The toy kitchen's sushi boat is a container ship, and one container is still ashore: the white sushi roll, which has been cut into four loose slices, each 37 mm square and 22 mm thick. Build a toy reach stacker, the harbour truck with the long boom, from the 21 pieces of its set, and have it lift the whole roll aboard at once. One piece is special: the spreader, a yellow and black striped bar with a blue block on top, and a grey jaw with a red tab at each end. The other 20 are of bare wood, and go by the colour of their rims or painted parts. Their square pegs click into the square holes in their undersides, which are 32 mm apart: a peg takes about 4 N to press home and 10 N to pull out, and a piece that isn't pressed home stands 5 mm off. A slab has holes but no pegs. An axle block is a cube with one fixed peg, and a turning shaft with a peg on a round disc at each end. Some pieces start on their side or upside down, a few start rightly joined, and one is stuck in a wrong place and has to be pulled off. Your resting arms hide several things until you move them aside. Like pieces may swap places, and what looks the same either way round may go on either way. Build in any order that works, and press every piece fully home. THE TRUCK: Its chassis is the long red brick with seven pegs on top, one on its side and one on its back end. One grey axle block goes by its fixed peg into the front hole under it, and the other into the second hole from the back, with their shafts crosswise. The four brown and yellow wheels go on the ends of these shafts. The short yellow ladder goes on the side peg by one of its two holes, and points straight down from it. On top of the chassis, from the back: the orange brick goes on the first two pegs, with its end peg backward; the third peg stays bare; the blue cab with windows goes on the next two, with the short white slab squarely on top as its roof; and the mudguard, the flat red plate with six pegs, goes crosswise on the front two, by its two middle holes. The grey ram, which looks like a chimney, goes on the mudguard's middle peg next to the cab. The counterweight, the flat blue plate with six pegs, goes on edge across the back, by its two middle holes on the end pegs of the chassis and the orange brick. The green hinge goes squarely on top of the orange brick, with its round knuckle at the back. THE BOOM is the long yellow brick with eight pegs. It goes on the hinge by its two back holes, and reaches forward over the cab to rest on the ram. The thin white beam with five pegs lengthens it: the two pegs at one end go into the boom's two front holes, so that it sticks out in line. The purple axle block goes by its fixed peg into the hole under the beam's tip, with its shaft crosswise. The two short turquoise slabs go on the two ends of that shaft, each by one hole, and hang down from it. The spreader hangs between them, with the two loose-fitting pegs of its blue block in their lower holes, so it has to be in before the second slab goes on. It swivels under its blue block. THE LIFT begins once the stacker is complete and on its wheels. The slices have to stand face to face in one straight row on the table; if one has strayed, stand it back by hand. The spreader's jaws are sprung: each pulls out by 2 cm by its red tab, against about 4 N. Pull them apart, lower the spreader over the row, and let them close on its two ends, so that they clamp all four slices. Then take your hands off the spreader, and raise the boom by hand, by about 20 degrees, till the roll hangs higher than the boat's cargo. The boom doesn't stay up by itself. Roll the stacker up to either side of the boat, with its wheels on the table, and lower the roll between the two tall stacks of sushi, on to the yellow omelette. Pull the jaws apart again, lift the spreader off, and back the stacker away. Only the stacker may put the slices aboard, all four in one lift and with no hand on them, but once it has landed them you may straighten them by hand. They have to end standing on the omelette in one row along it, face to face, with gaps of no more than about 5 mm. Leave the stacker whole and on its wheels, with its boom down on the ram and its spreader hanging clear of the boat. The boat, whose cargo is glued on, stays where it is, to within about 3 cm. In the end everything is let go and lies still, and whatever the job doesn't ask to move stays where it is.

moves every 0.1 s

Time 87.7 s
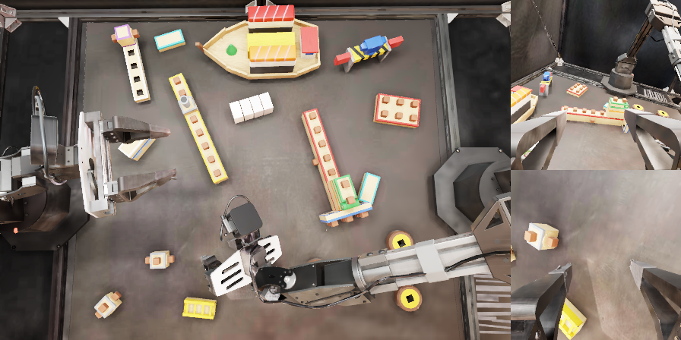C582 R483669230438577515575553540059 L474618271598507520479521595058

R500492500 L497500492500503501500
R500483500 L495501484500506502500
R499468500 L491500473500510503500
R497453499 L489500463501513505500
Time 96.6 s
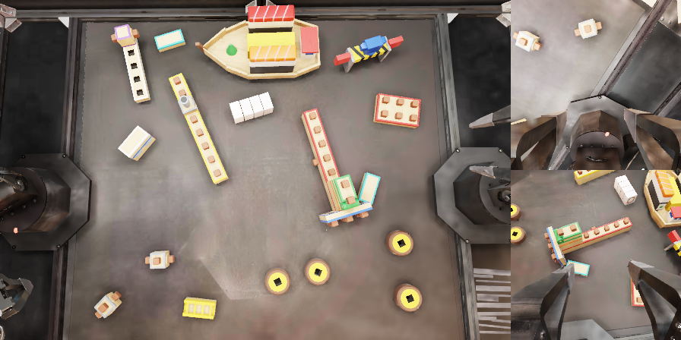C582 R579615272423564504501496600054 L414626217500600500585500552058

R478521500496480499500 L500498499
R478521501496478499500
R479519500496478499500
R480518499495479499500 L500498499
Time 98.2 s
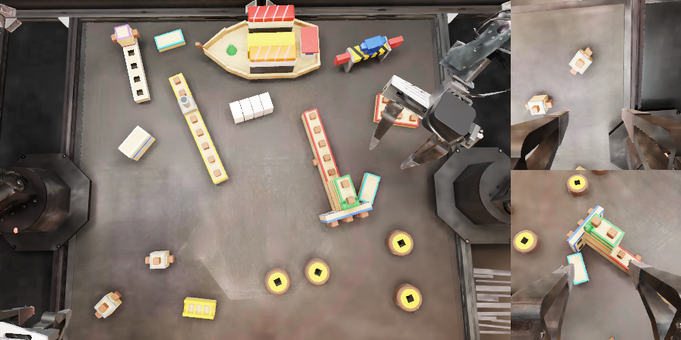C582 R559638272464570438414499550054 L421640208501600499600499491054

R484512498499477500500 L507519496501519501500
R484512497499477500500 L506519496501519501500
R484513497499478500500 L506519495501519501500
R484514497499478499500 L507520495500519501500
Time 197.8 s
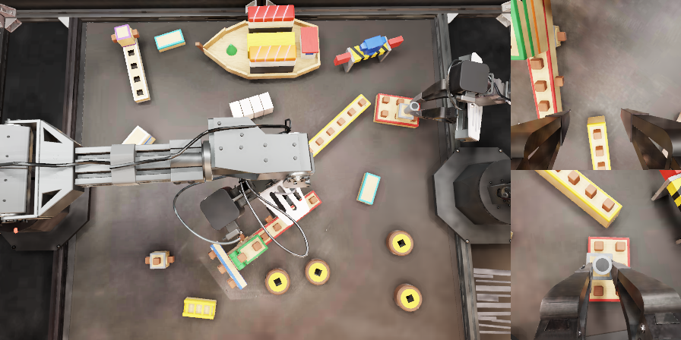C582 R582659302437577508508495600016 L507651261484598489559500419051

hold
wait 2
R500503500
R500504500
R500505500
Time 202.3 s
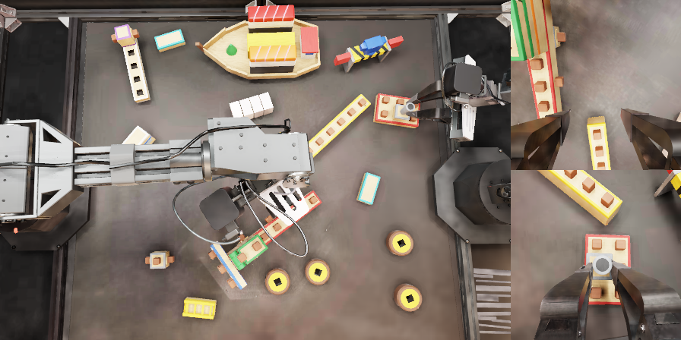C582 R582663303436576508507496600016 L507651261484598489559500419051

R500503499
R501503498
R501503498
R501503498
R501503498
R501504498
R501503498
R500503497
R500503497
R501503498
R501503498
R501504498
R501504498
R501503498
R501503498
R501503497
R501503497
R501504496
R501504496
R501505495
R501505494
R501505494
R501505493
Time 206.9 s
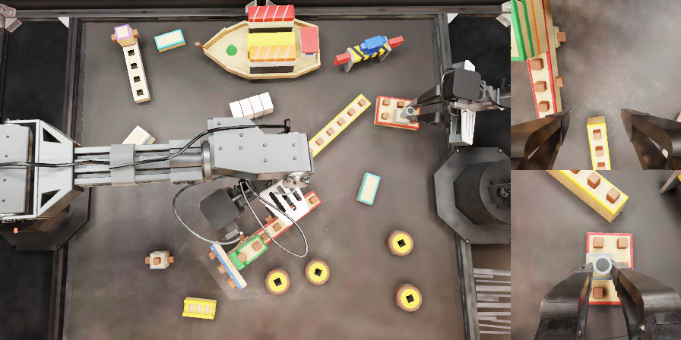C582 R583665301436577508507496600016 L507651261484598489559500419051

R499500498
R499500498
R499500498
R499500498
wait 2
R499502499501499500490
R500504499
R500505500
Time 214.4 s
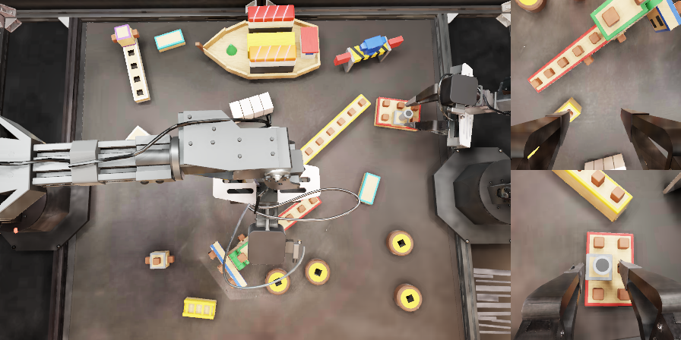C582 R582666300436577509505493600034 L508644258500599485600501505051

L502500496501479499500
L502500497501479498500
L502500498501479499500
L503500497501479499500
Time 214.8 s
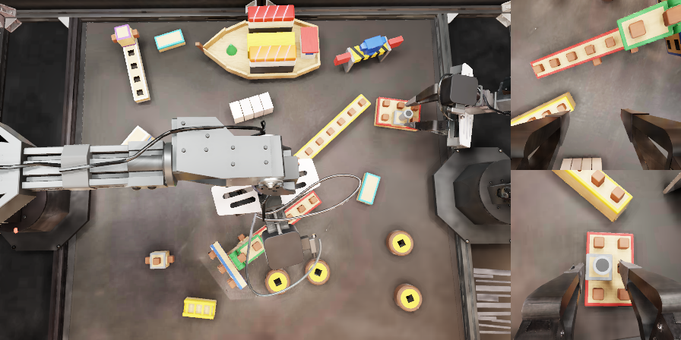C582 R582666300436577509505493600034 L508644257504599487595501532051

L503500497501479499500
L503500497500479499500
L503500497500479499500
L502500498501479499500
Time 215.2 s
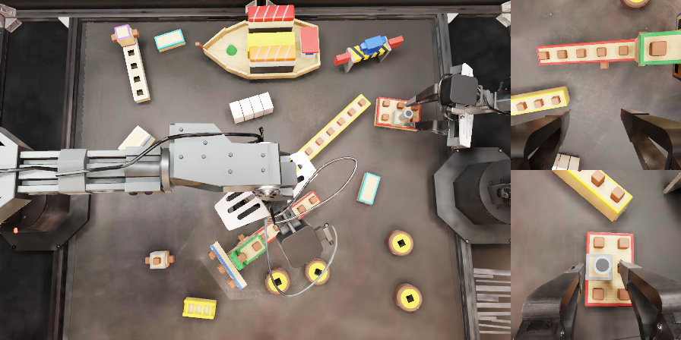C582 R582666300436577509505493600034 L509645256507599489582501557051

R504493499 L502500498501479499500
R508486499 L503500498501479499500
R512477499500502498524 L503499498501479499500
R514473500499504496524 L503500498501479499500
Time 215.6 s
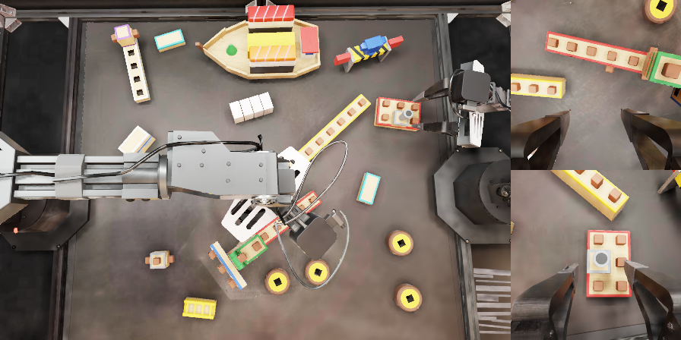C582 R585660300437577509507494600051 L509645255509599492564501577051

R512475500499505492513 L503500498501479499500
R510478501499506490500 L503500498501479499500
R505481500499506489500 L503500499501479499500
R501482499499506489500 L503500499501479499500
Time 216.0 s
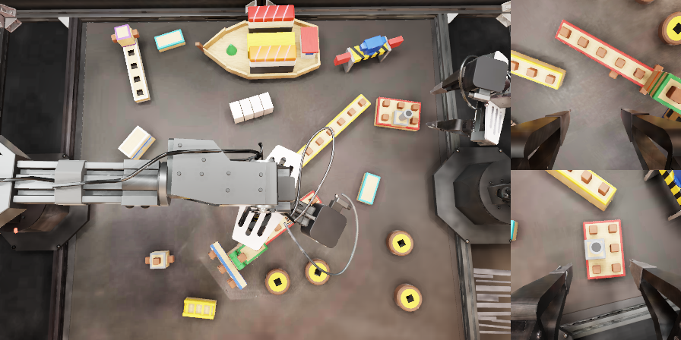C582 R588653300447584513518496598058 L509646255510599495540500592051

R499484499499505489500 L503500499501479499500
R498485498499505490500 L503501498501479500500
R497485498498506490500 L503502498500479500500
R496485498498506489500 L503502499500479500500
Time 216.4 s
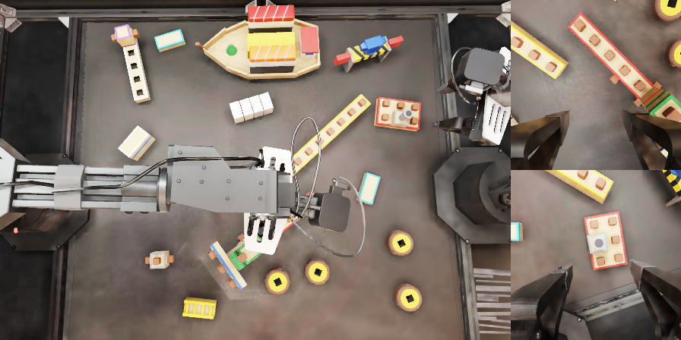C582 R588648298459590513527498596058 L509646254510599498514501599051

R495485497498506488500 L504503499501479500500
R494485496497507488500 L504504499501479500500
R493483495495508487500 L504506498501479500500
R493481494494509486500 L505506499501479501500
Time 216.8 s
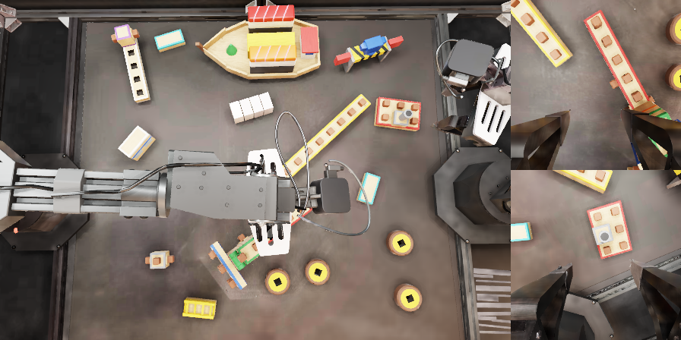C582 R586643296475596511538500592058 L509646253510600501486501599051

R491479493494510485500 L505507500501479501500
R490477492493511485500 L505508500501479501500
R487478489492511486500 L505509499500479501500
R486479488492510487500 L505508499500480500500
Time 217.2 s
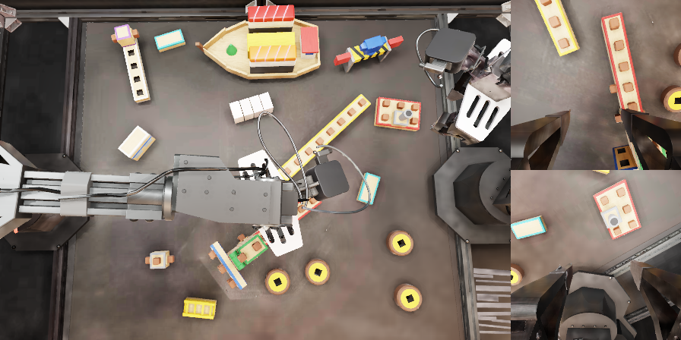C582 R583636291494600502552502585058 L509647253508600502459501591051

R490486492495506491500 L505507500501487500500
R494500497499502496500 L505508501501489500500
R497510501 L504511501501489501500
R498514502 L505510501501488501500
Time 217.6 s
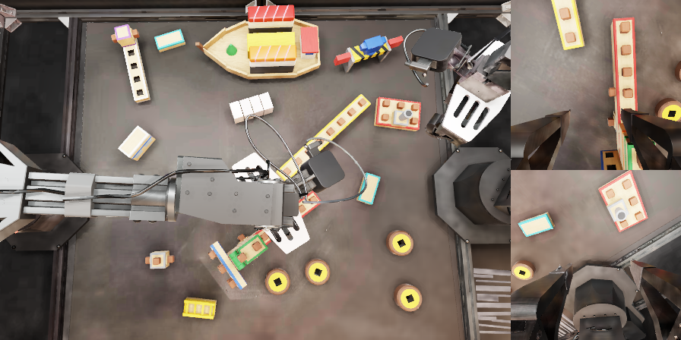C582 R581636290499600499556501583058 L510648253507600503445501584051

R499511500 L505509501501493500500
R500505500 L505510501501497500500
R500503500 L504512501
L503515501
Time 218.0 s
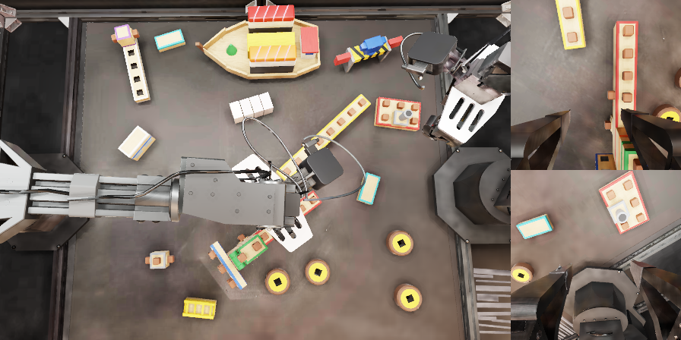C582 R581637290499600499556501583058 L510649253507600503441501581051

L503517501
L502517501
L502517501
L501514501
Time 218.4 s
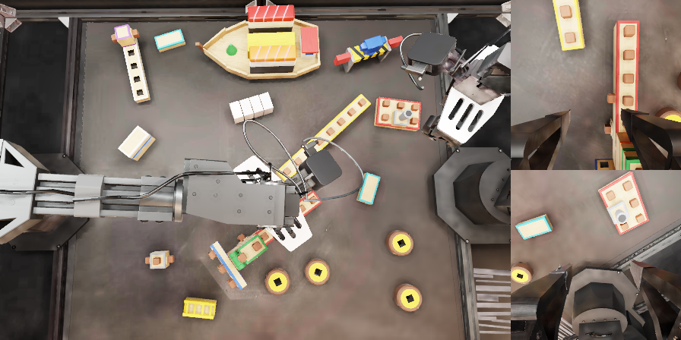C582 R581638290499600499556501583058 L511652253507600503441502581051

L501512501
L501509501
L502509501
L501509501
L501509501
L501509501
L501508501
L501508501
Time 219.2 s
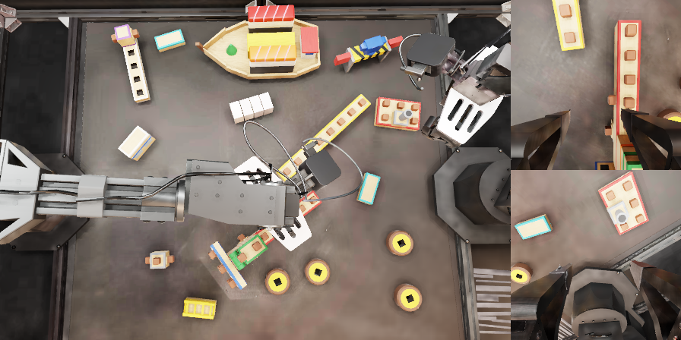C582 R581638290499600500555501583058 L511653253507600503441501581051

L501506501
L501506501
L501506501
L501504500
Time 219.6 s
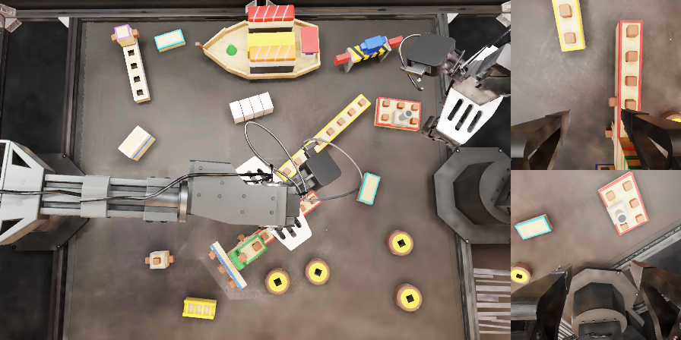C582 R581638290499600500555501583058 L511654253506600504441501581051

hold
hold
hold
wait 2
L504503496
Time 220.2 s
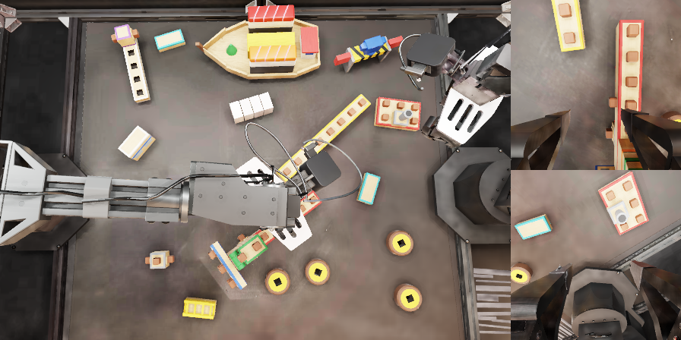C582 R581638290499600500555501583058 L511655253506600504441500581051

L508508491
L515513485
L518514482
L514509486
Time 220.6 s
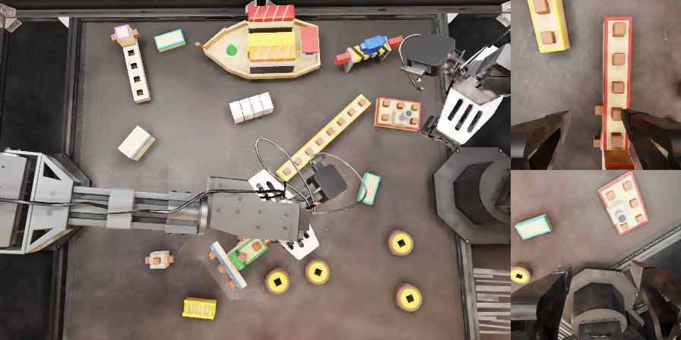C582 R581638290499600500555501583058 L514661248505600504441499581051

L511509490
L510509493
L510510494
L509508494
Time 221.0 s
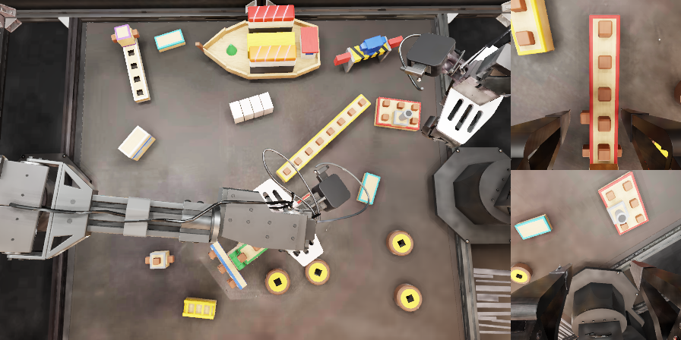C582 R581638290499600500555501583058 L517666245505600504441499581051

L507503496
L505502498
L503502499
L503504500
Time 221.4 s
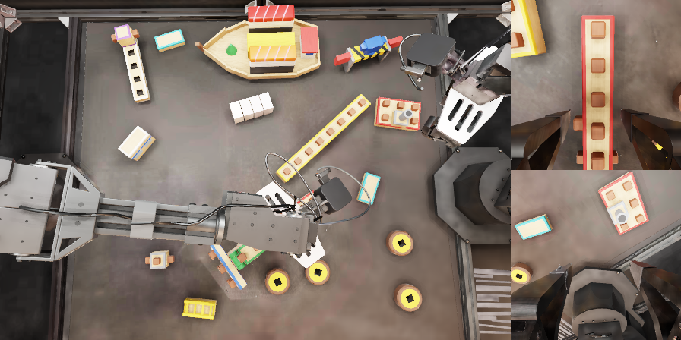C582 R581638290499600500555501583058 L518667244506600504441500581051

L502506500
L500508501
L500506501
L499503501
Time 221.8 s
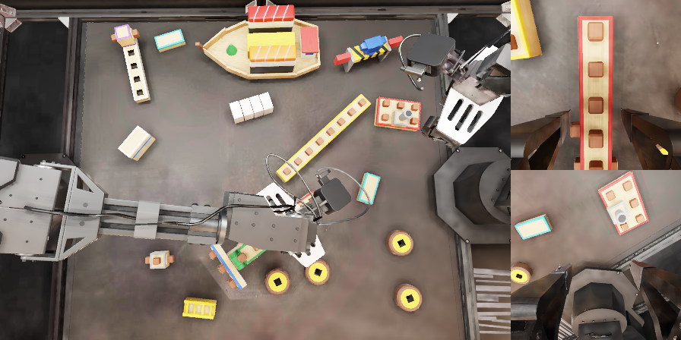C582 R581638290499600500555501583058 L519670244506600504441500581051

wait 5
L501498501
hold
L501498501
hold
L501498501
L501498501
hold
hold
hold
hold
L500499500500500499460
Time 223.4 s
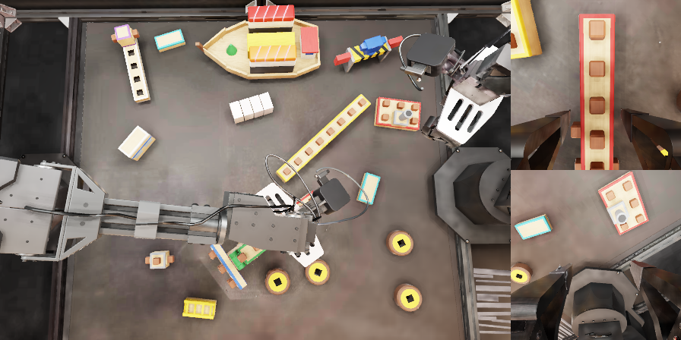C582 R581638290499600500555501583058 L518670244506600504441500581045

L500499500500500499460
L500499501500500500462
L500498501500500500469
L500499500500500500469
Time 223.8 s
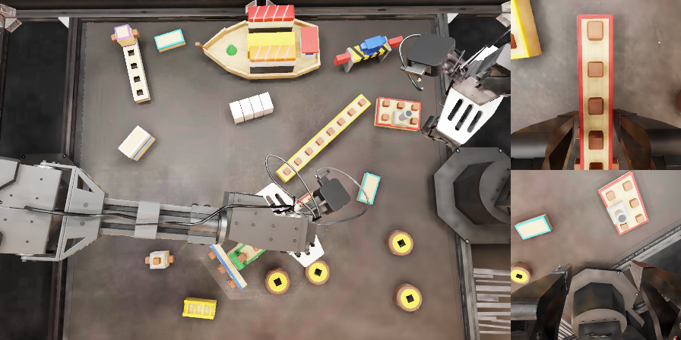C582 R581638290499600500555501583058 L518670244506600504441500581031

L501499500500500499469
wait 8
R493498496
R486496492
R475492487
R468489483
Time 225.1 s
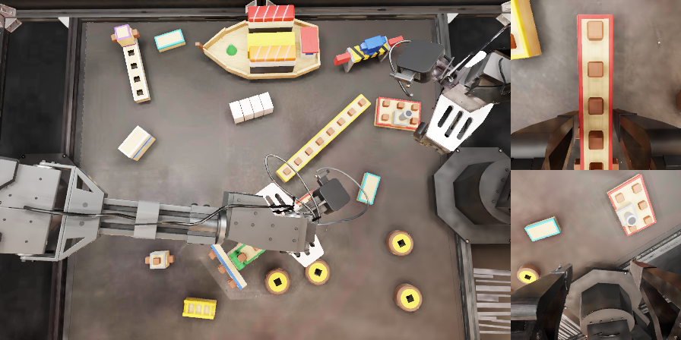C582 R575637286500600499556500583058 L518670244507600504441500581031

R469488484 L499491500
R472489486 L500482500
R476494489500497503500 L492473496500497500490
R478499489500494504500 L486465490500494498490
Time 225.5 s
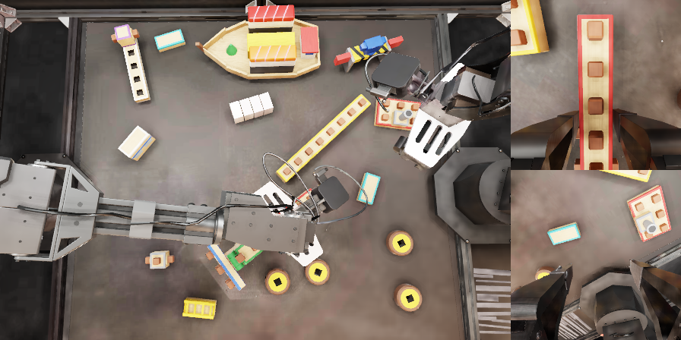C582 R567635281499600499553501584058 L517667245506600505439499579031

R475502488500492507500 L477468482500491497490
R473503486500491508500 L468477476500490498490
R473503486500491509500 L466485475501490498490
R470504484500490511500 L465489475501488498490
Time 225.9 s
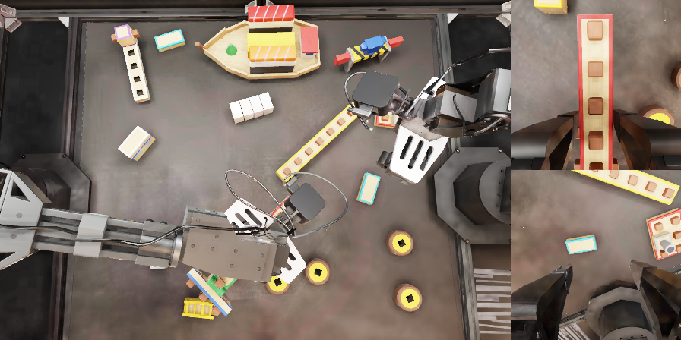C582 R558637276491600499545506589058 L507660238508599508428500569031

R467506482500489513500 L465490476502486498490
R472506483499491511500 L470492480502488498490
R471507483499491512500 L470493480502488498490
R468508481499491514500 L467495480502486499490
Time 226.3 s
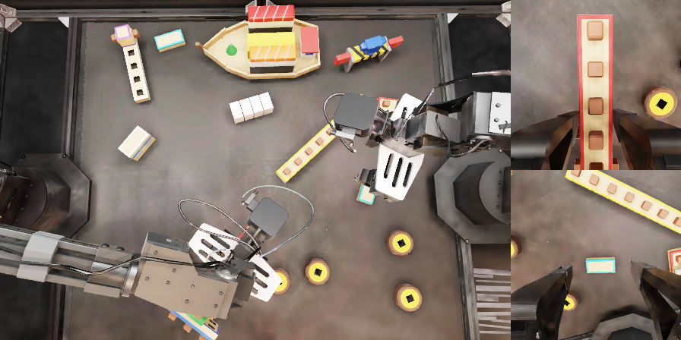C582 R548639270477597496533512594058 L496657231509599512416501555031

R474507484500493512500 L473495484502489499490
R474507483500493513500 L472496483502489500490
R470508482500493515500 L469496483503486500490
R474506484499494513500 L474497485502488500490
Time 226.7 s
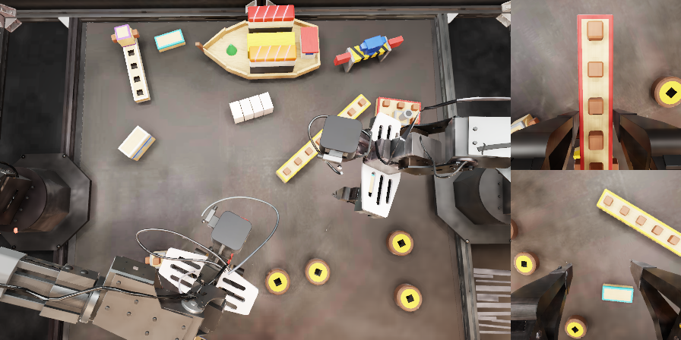C582 R538642264462592493523517596058 L487655225509598515408502540031

R473506483499494513500 L472497483503489500490
R470507482500494515500 L468497484503486501490
R473505484500495513500 L471498486503489501490
R472505483501495513500 L469498484503489502490
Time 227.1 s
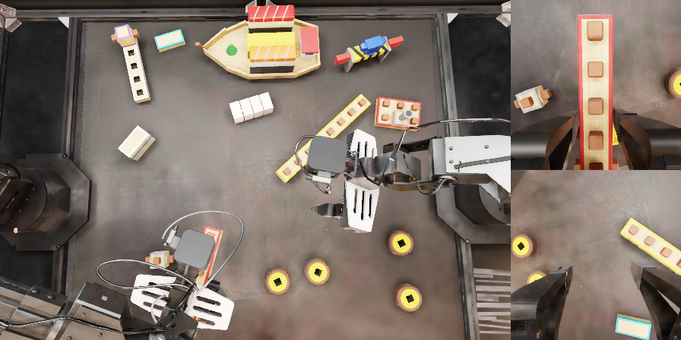C582 R528645258448585489514520597058 L478654219508598519403503524031

R468506482501495515500 L467498483504486502490
R471505482501496514500 L469498484504488502490
R473505483502497513500 L466499483504489502490
R473505484502497513500 L464500483503488502490
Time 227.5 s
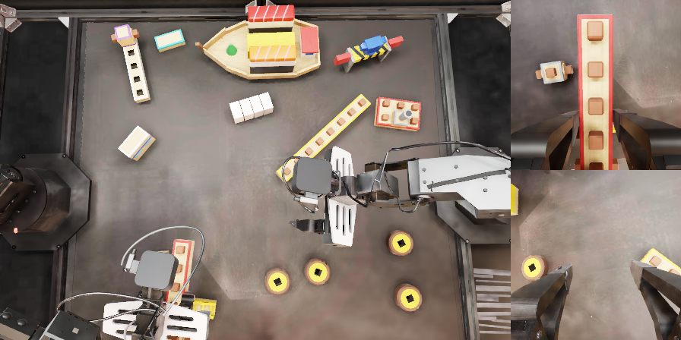C582 R518647251436576488506520598058 L468652213505597523400503508031

R472505484502497513500 L463501482503489502490
R472504484503497513500 L465508482503491502490
R471504484503498513500 L466516484503492503490
R470503483504498514500 L477524491503495503490
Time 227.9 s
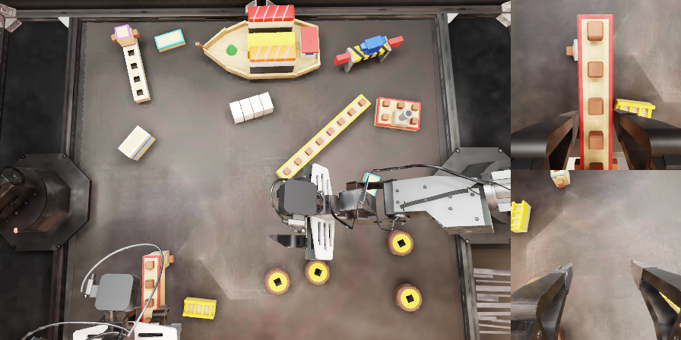C582 R509651245427567488500518598058 L458654206503597524400504496031

R469501483504498515500 L488527496502498503490
R465499482505499516500 L495522501503499503490
R462499480505499517500 L496516502503499503490
R461500479505501516500 L496511502503499504490
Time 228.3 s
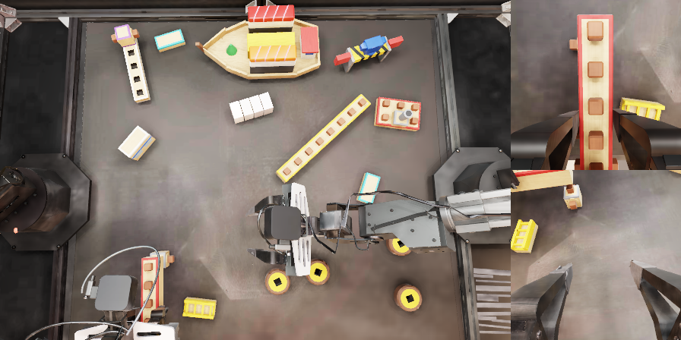C582 R498655238417555490496511599058 L457658205503597524400504495031

R461499479505501517500 L496509502503500504490
R462498480504501516500 L496508502503500504490
R462498481504501516500 L496508502503500503490
R462499481505501515500 L496508502503500503490
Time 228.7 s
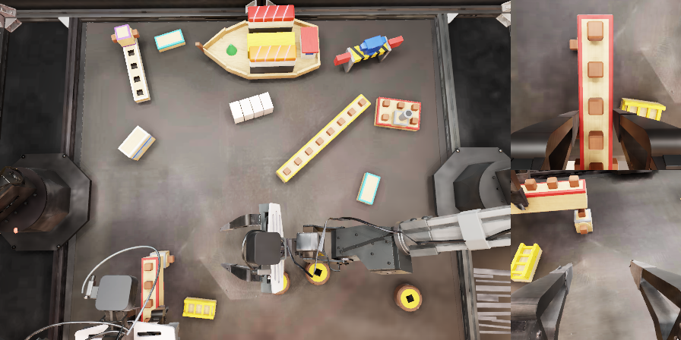C582 R486659231409542494496505600058 L457658205503597524400504495031

R464499482504502515500 L496508502503500503490
R475493487502501511500 L495508502503500504490
R479493490502501509500 L495508502503500504490
R480495493502501508500 L495508502503500504490
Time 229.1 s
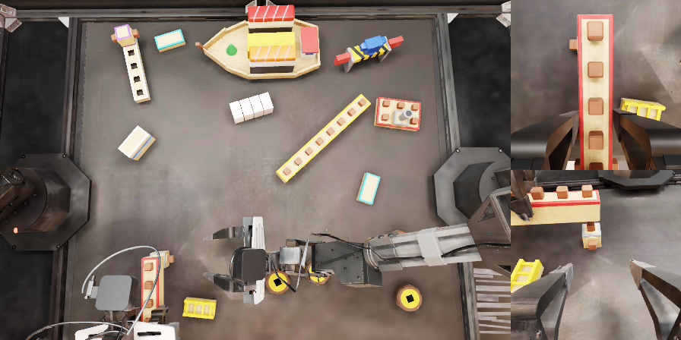C582 R478662227406533496497501600058 L457658205503597524400504495031

R481497493501501508500 L495508502503500503490
R483495493501501507500 L496508502503500503490
R486491495501501506500 L495508502503500504490
R489491497500500504500 L495507502503500504490
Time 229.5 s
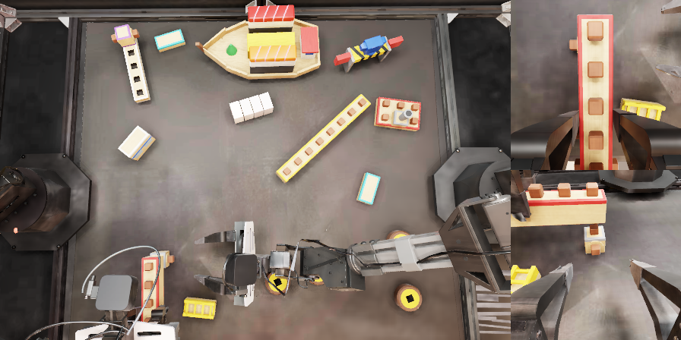C582 R474665225404529498498500600058 L457658205503597524400504495031

R491492498500500503500 L495508502503500504490
R491492499500500503500 L496508501502500503490
R491493499499500503500 L496508502502500503490
R491492500499500504500 L496508502503500503490
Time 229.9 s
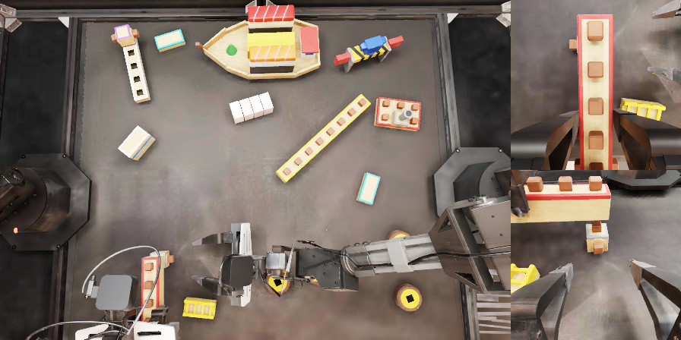C582 R472668224404529497497499600058 L457659205503597524400504495031

R492491501499500504500 L495507502503499504490
R492488502499501504500 L496507502503500504490
R493486503499501503500 L496507502503500504490
R494485503499501503500 L496507501502500503490
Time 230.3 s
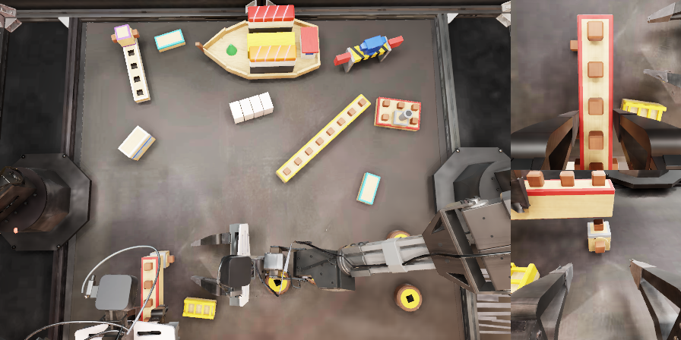C582 R471669224404529497497499600058 L457659206503597524400504495031

R495485503499501503500 L496507501502500503490
R495485503499501503500 L496508502503500503490
R495485503499501503500 L496507502503500503490
R495485503500501503500 L496507502503500503490
R495485503500500503500 L496507502503500503490
R495485502499500503500 L496507502503500504490
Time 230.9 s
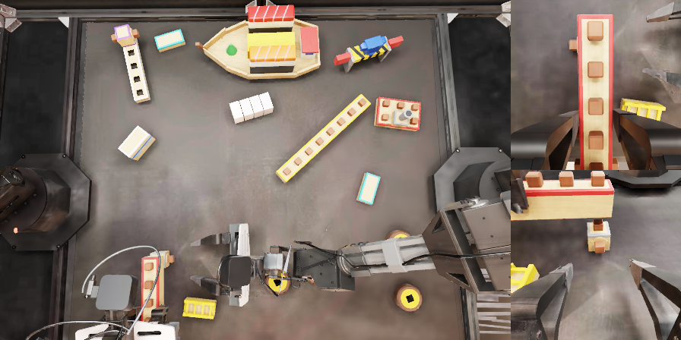C582 R471669224404529497497499600058 L457659206503597524400504495031

R495485503499501503500 L496507502503500504490
R495485503499501503500 L496507501502499503490
R495485503499501503500 L496507501502499503490
R495485503499501503500 L496508501502500504490
R495485503499501503500 L496508502503500504490
R495485503499501503500 L496507502503500503490
R495484503500500504500 L496507502503500503490
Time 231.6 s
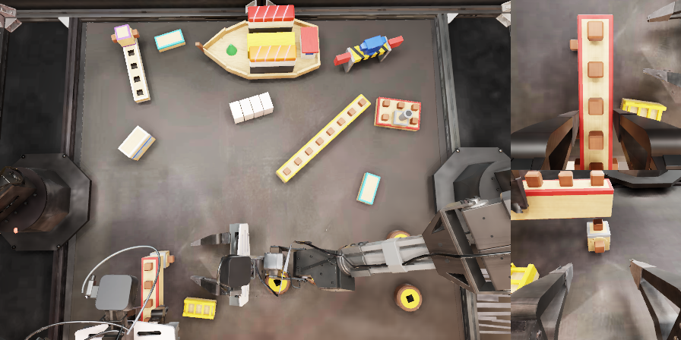C582 R471669224404529497497499600058 L457659205503597524400504495031

R495484503500500504500 L496507502503500503490
R495485503499501503500 L496507502502500503490
R496486503499501503500 L496507502502500503490
R495485504499501503500 L496507501502500503490
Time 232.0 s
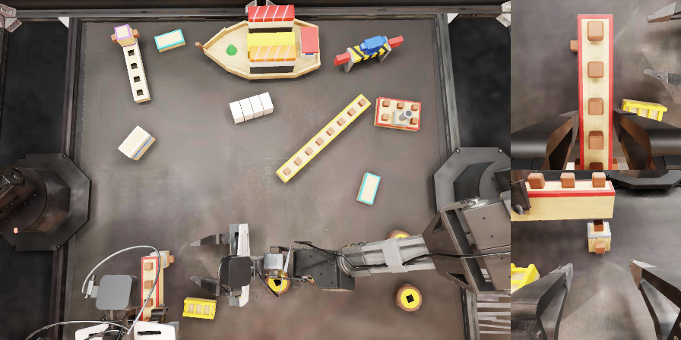C582 R471669224404528497497499600058 L457659206502597525400504495031

R495486503499501503500 L496506501502500503490
R495485503499501503500 L497506501502500503490
R495486503499501503500 L497506501502500503490
R495485503499501503500 L496506502502500503490
R495486503499501503500 L497505501502500503490
R495485503499501503500 L497505501502500502490
R495485503499501503500 L497505501502500502490
R494485504500501503500 L498504501
R494484505500501503500 L498505501
R494485505500501503500 L497505501
R495486504500500503500 L497504500
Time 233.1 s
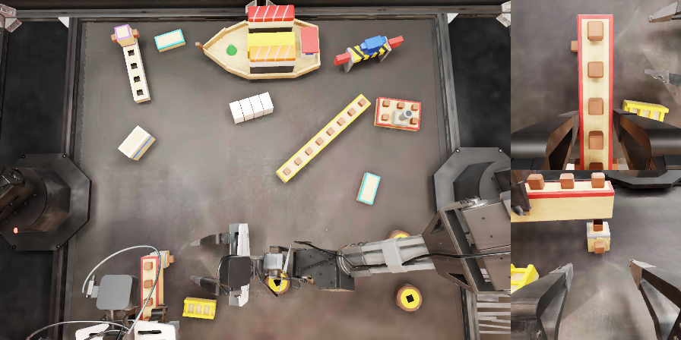C582 R471669224404528497497499600058 L456659206502597525400503495031

R495485504499501503500 L497505501
R495485504499501503500 L497505501
R495485505499501503500 L497505501
R495485504499501503500 L497505501
R495485504499501503500 L497505501
R495485504499501503500 L498504500
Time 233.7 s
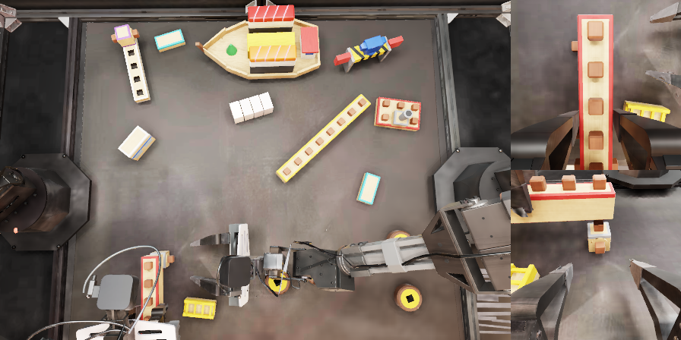C582 R471669224404528497497499600058 L456660206501597526400503495031

R495485505499501503500 L498502500
R495485504499501503500
R495485504499501503500
R495485505499501503500
R495485505499501503500
R495485504499501503500
R495485504499501503500
R495485504499501503500
R495485505499501503500
R495485504499501503500
R495485504499501503500
R495485504499501503500
R495485505499501503500
R495485505499501503500
R495486504499501503500
R495485504499501503500
R495485505499501503500
R495485504499501503500
R495485504499501503500 L500501499
R495485505499501503500 L501502499
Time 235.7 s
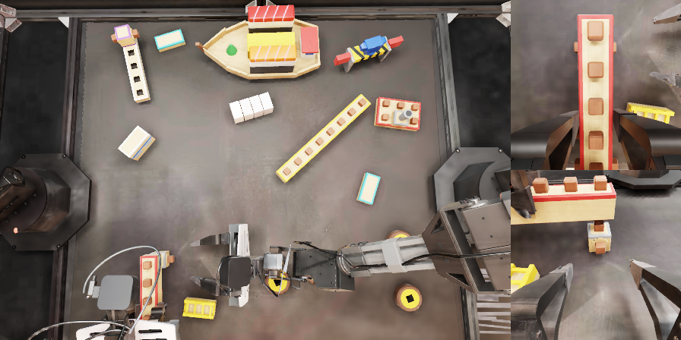C582 R471669224404528497497499600058 L456661206500596527400501495031

R495485505499501503500 L500504499
R495485504499501503500 L500504499
R495485504499501503500 L500504499500501500490
R495485505499501503500 L500504499
